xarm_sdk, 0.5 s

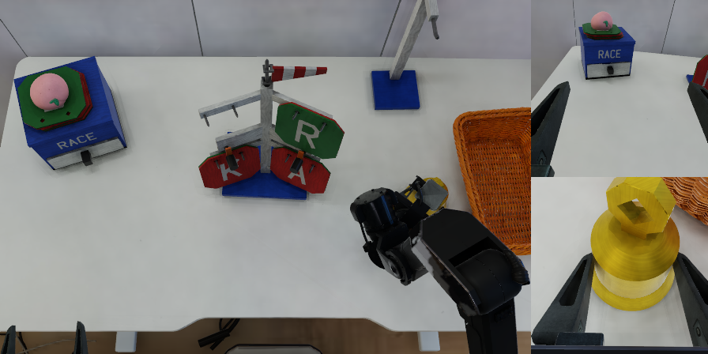R 373 -288 47, 65 -58 -50, -66 -75 0, 63. L 116 341 226, 100 5 5, 5 -100 8, 97. Camera 39 25 1035, 36 0 -93, -1 -100 0
right.set_servo_cartesian([373.2, -287.5, 47.1, -180.0, -60.1, -41.6])
right.set_gripper_position(553)
left.set_servo_cartesian([116.4, 341.0, 225.7, 58.0, -84.6, 124.7])
left.set_gripper_position(850)

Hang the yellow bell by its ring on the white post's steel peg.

right.set_servo_cartesian([422.0, -272.2, 90.0, -181.2, -49.1, -26.0])
right.set_gripper_position(191)
